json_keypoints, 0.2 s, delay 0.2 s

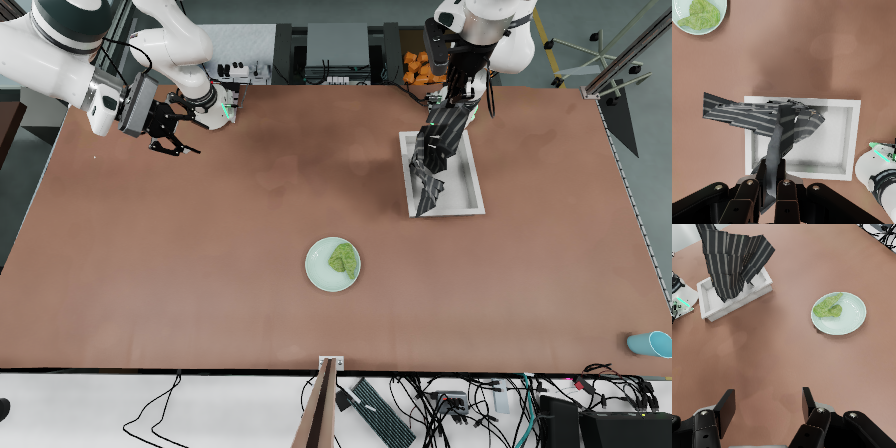R 425 -318 440, -1 65 -76, 91 -31 -28, 63. L 339 303 483, 3 4 -100, -100 -7 -3, 12. Camera 859 32 1055, -33 -1 -95, -1 100 -1
{"right": {"points": [426.3, -396.5, 530.9, 387.2, -305.7, 451.4, 462.5, -330.9, 428.5]}, "left": {"points": [335.2, 298.6, 602.8, 323.0, 302.3, 482.4, 354.6, 304.6, 483.5]}}

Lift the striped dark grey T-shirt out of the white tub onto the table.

{"right": {"points": [399.5, -370.6, 517.6, 360.6, -273.4, 445.9, 440.6, -286.3, 432.1]}, "left": {"points": [324.4, 235.7, 669.4, 314.3, 236.0, 549.5, 334.4, 236.7, 549.4]}}
